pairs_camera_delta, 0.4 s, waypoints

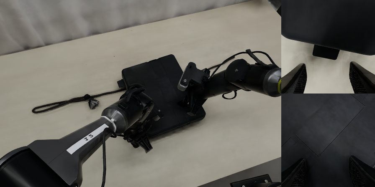R 148 8 653, -42 23 88, 41 -81 41, 55. L -31 135 630, -12 51 85, 60 72 -35, 55. Camera 656, 0 -47 -89

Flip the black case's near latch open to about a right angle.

R: position x=+0 y=-3 z=-4 rotation rx=+0.9 ry=-0.2 rz=+0.1 grip=+1 | L: position x=-4 y=-10 z=-15 rotation rx=+27.6 ry=+19.1 rz=+3.8 grip=+20
